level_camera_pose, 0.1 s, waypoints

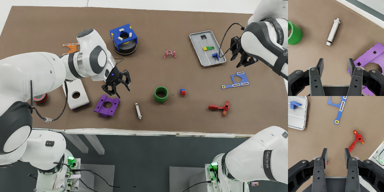R 409 783 554, 0 100 0, 46 0 -89, 37. L -81 948 486, 37 89 -26, -80 16 -58, 53. Camera 1031, 2 90 44, 100 -2 0
R602696389500600500546500411037 L480737372537589474420516442053

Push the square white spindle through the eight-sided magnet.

R603696388500600500547500412037 L490737364522593471410508457053
